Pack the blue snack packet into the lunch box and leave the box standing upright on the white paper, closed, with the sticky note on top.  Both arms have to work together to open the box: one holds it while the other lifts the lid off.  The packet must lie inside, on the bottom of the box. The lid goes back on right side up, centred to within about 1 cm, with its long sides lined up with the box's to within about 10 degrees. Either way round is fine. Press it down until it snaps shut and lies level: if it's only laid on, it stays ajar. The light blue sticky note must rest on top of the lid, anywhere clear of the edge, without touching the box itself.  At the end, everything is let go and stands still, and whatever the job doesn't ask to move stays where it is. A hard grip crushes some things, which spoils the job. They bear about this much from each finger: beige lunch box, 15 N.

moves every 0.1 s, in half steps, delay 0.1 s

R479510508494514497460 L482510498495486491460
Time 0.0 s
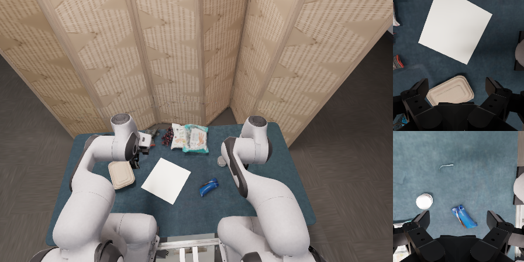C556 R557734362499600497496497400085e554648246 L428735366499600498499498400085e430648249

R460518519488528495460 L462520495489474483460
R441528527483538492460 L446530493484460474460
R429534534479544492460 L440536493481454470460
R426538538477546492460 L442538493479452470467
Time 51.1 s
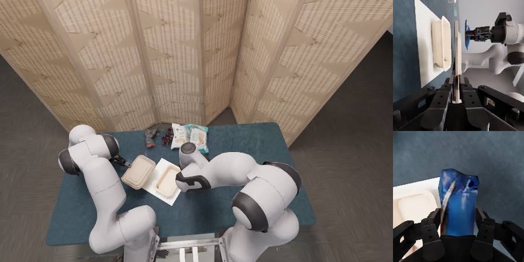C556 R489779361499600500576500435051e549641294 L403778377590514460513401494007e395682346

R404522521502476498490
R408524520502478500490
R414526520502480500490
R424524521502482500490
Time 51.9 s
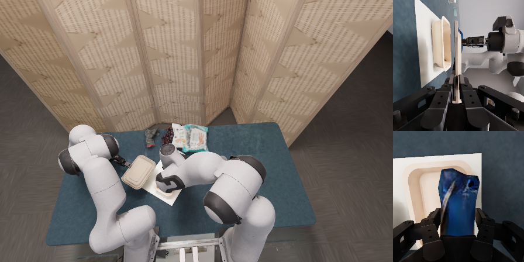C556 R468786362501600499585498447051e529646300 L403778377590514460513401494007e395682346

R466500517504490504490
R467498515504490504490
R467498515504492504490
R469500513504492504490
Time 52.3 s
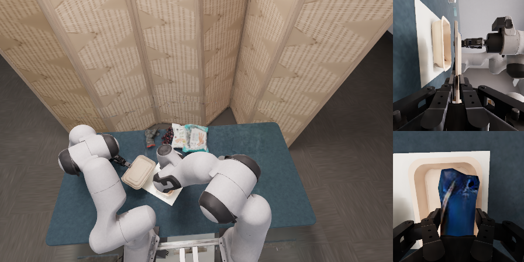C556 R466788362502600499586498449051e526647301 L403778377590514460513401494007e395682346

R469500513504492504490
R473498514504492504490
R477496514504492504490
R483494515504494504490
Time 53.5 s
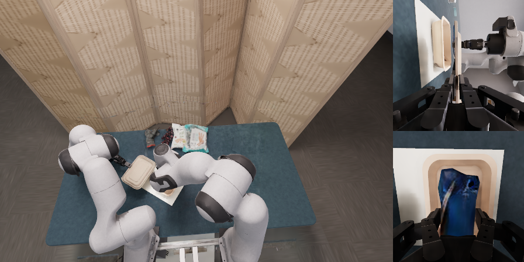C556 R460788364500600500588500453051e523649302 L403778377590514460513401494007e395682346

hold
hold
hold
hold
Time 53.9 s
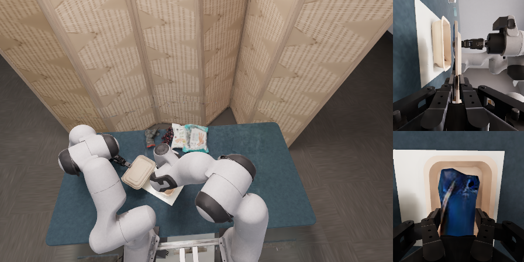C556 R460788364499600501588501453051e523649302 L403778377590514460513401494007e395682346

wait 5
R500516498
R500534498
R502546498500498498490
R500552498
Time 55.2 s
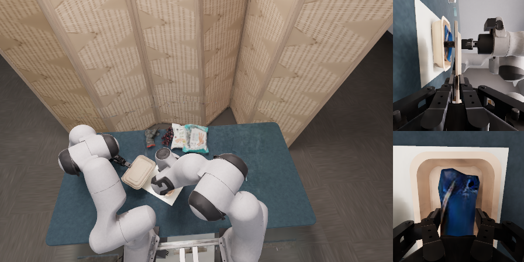C556 R462796364501600501588500453051e518652304 L403778377590514460513401494007e395682346

R492518501
R492518503
R494520503
R494520503
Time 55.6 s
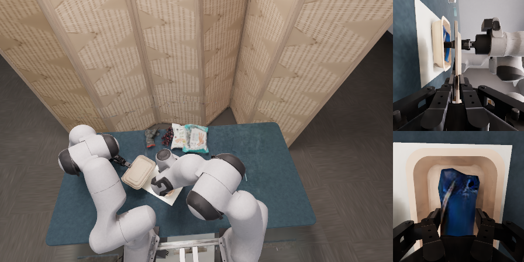C556 R462799363500600501589500454051e516653304 L403778377590514460513401494007e395682346

R492518503
R492512503
R491508505
R491504505
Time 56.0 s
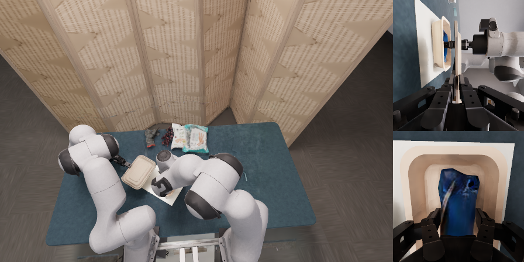C556 R462801363500600501589500454051e515654305 L403778377590514460513401494007e395682346

R490502505
R490502505
R490502505
R491502505
R496502504
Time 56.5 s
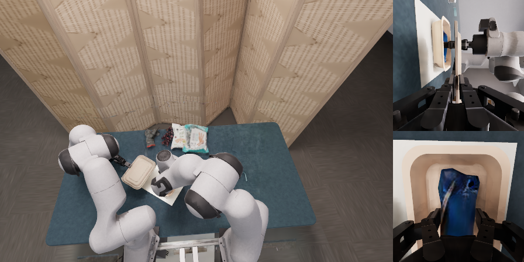C556 R461801364500600501589501454051e515654306 L403778377590514460513401494007e395682346

hold
hold
hold
hold
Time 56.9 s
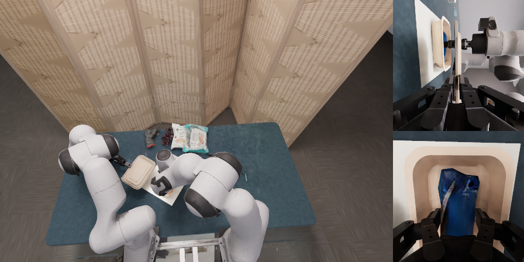C556 R461802364499600501589501454051e515655306 L403778377590514460513401494007e395682346

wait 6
R502498498500498500514
R500498498500498500506
R500498500500500500506
hold
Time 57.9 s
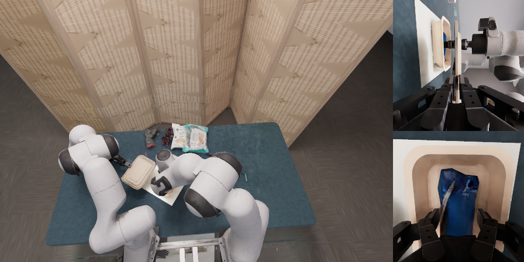C556 R461802364500600500589501454058e515655306 L403778377590514460513401494007e395682346

hold
hold
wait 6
R502476498
R502452498
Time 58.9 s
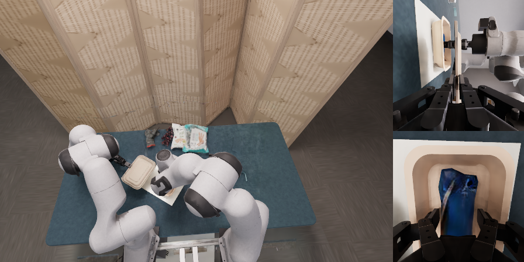C556 R461802364500600500589500454057e515655306 L403778377590514460513401494007e395682346

R502424500
R502404500
R504406498
R524410498502498498500 L506500499
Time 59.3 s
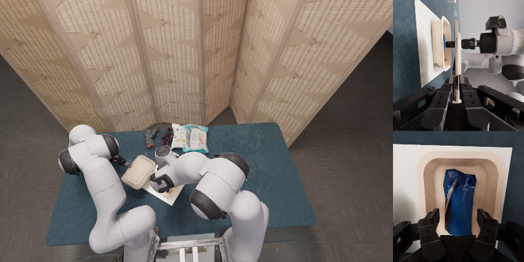C556 R460792364499600499589501454057e520651304 L403778377590514460513401494007e395682346

R544418498502496496500 L514500497
R556430497504494496500 L516500497
R579458497504492496500 L522500496
R593480494504490498500 L524498496
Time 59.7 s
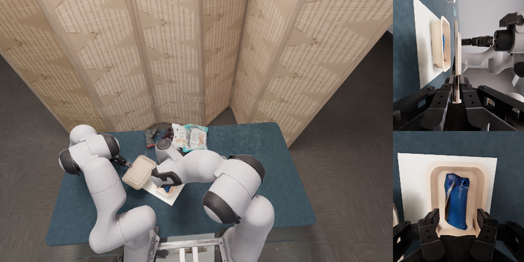C556 R464780366499600499590500456057e530646300 L404778377590513459512401494007e395682346

R607498494502488498500 L529498495
R583504495502490498500 L520498496
R582504499504488500500 L524498496
R584504502506486501500 L529496495504498504494
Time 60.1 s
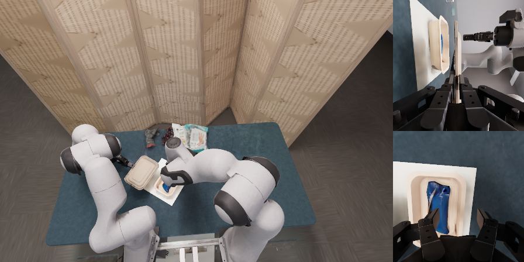C556 R476779365500600498591499459057e538643298 L407778376590512459511401495007e397681347

R596506505506484501500 L535496495504498504494
R574504505508488503500 L529496495504500504494
R576504505508488503500 L535496495504500504494
R580504505508486503500 L541496494504500504494
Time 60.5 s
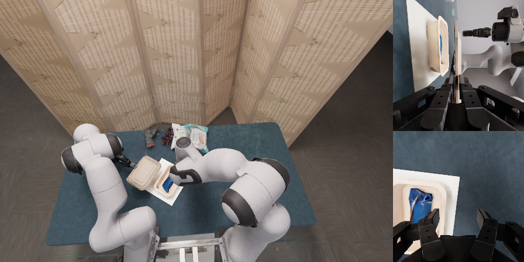C556 R488779366501600497593498463057e544642297 L411778376590512459511401495007e398680347

R592506504508484503500 L547498492504498504494
R570504504508488505500 L539496493
R574504503508488505500 L543496494
R578504503508486505500 L545496494
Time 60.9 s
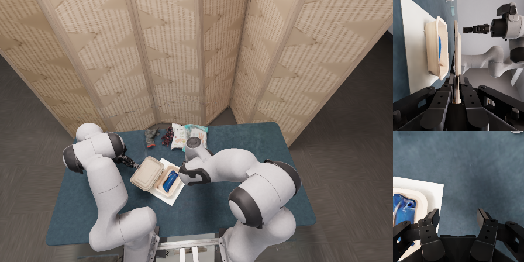C556 R500780366501600497594498467057e550641295 L416779375590512459511401495007e401678347

R590506504508484503500 L553496493
R568504504506488503500 L543496494
R570504504506488503500 L545494492
R574504505508486503500 L547494492
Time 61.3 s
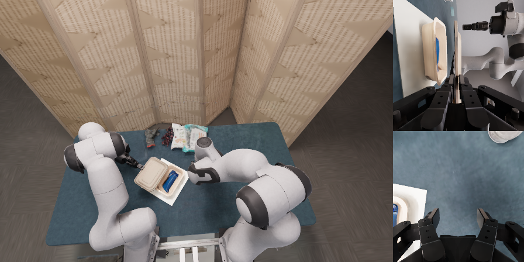C556 R511781367501600497596498471057e555641293 L422779374590512459511401495007e403675346

R588506506508484503500 L553494493
R568504502508486503500 L543494494
R570504502508486503500 L545496494
R574504503508486503500 L545496494
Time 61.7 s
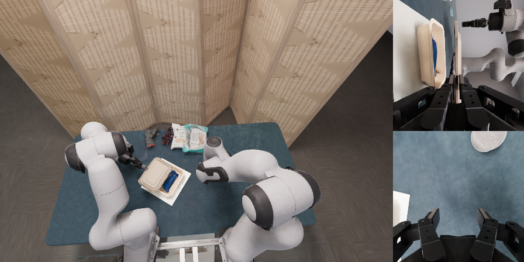C556 R523782368501600497597498476057e560641292 L428779373590512459511401494007e406673345

R586506504508484503500 L551496495
R566506504508488503500 L541496496
R568506504508488503500 L541494496
R572506504508486503500 L539494495501500506494
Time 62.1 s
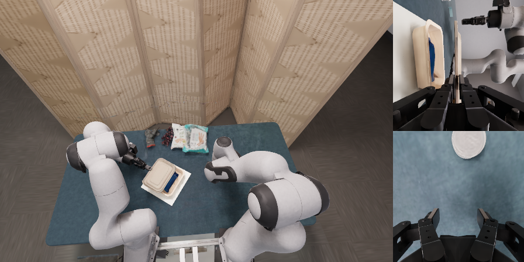C556 R534782368501600497598499481057e564641290 L434779372590512459511401494007e408672345

R584508506508484503500 L543496496
R564506504508488503500 L534496497
R568506504508488503500 L532496497
R572506504508486503500 L532496497
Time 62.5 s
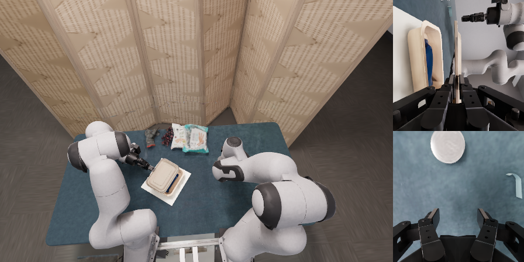C556 R545783369500600497599499485057e567641288 L438779371590512459511401494007e410670345

R584508506508484501500 L534498497
R564506504508486501500 L528496499
R566506506508486501500 L526498498
R572506506508486501500 L526500498
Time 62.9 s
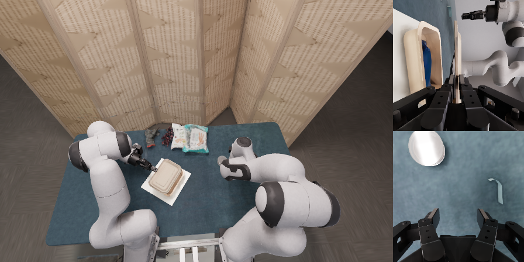C556 R556784369500600497600500490057e569641287 L442779371590512459511401493007e411670344

R581506509506484501500 L528502499
R565504510506488499500 L522500500
R563504512506488499500 L520502500
R557506513506488497500 L516504501
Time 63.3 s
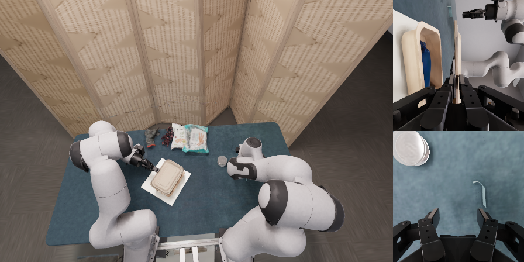C556 R566784369498600497600502495057e571642287 L445780370590512459511401494007e412669344

R555506511506488497500 L514506501
R553508511507490495500 L512508503
R549508512507492495500 L510508503
R543508512505492494500 L510508503
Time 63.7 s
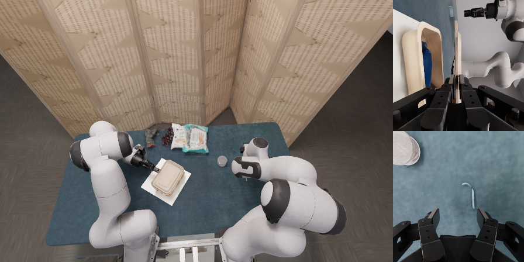C556 R573784370497600498600503498057e572642286 L446781370590513459511401494007e412669344

R539508512505492494500 L508510503
R535508511505494494500 L508510503
R531510511505494494500 L508510503
R531510511505494494500 L508512505
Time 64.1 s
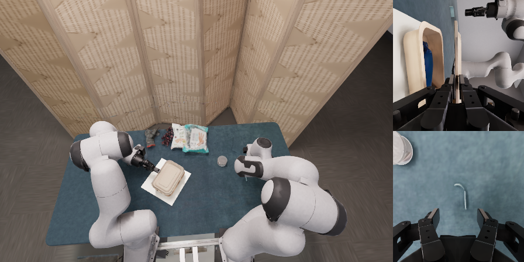C556 R577784370497600498600503500057e573642287 L446782370590513459512401494007e412669344

R527510510505494494500 L508512505
R521508510505496494500 L508510503
R515508511505496494500 L504506502
R511506511505498494500 L504506502
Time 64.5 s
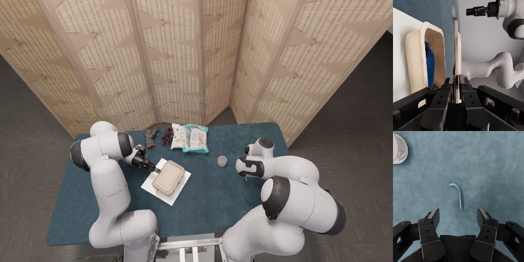C556 R579785370498600498600502501057e572642287 L446783370590514459513401493007e412670345

R511506511504498496500 L504504504
R511506511504498496500 L504504504
R509508507 L502502504
R506506505
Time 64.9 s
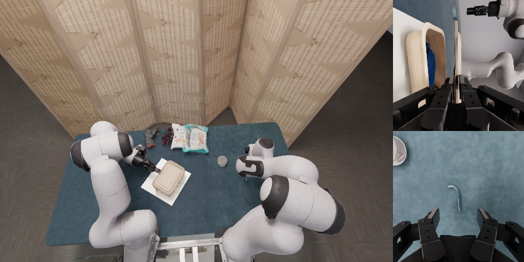C556 R580785371498600500600502502057e572642288 L447783370590515459513401493007e412670345

R502504502
hold
R496500502
R496498502
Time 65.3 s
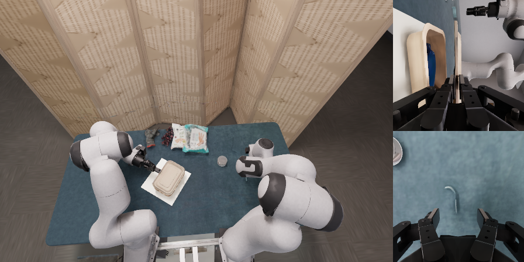C556 R581786371500600500600500503057e571642289 L447783371590515459513401493007e412670345

hold
hold
hold
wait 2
R494528495500500500479 L500508500
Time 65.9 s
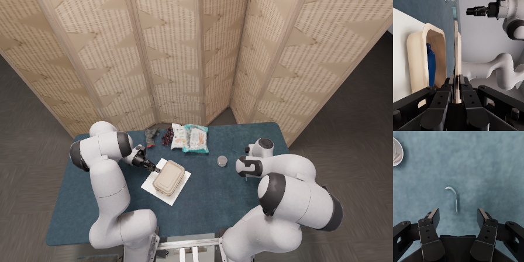C556 R581786371500600500600500502057e570642290 L447783371590515459513401494007e412670345

R492552495500500500479 L500514500
R495558491498498498482 L500514500
R503564490497498492491 L500518500
R509560491497498490500 L500520500
